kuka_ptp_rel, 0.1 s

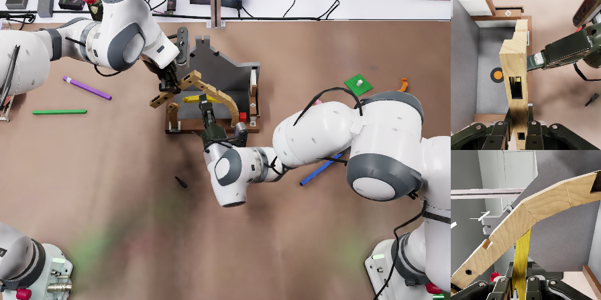R joints 60 37 6 -114 -128 104 -116, 469 50 185, 97 25 1, 1 0 -100, 16. L joints -20 9 -18 -116 -13 133 62, 476 128 246, -1 -26 -97, -100 1 1, 19. Camera -188 0 1147, 45 -2 -89, -1 -100 1

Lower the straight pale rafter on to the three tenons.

R: GRIP(0.4)
L: PTP_REL {A1 -0.09, A2 0.19, A3 0.00, A4 0.07, A5 0.07, A6 0.14, A7 -0.10}
L: GRIP(0.0)
